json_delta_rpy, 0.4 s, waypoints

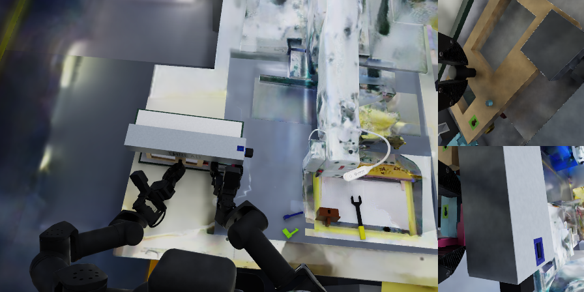R 517 -42 141, 87 4 -49, -3 -99 -13, 64. L 499 140 72, 85 -34 -39, -3 -78 63, 20. Camera 62 -41 1441, 37 2 -93, 9 -100 1

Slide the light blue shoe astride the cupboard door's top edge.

{"right": {"position": {"x": -1.1, "y": 11.9, "z": 2.0}, "rotation": {"roll": -0.6, "pitch": 0.2, "yaw": 2.0}, "grip": 0.55}, "left": {"position": {"x": -0.2, "y": 0.5, "z": -0.2}, "rotation": {"roll": -0.1, "pitch": -0.5, "yaw": 0.1}, "grip": 0.00}}
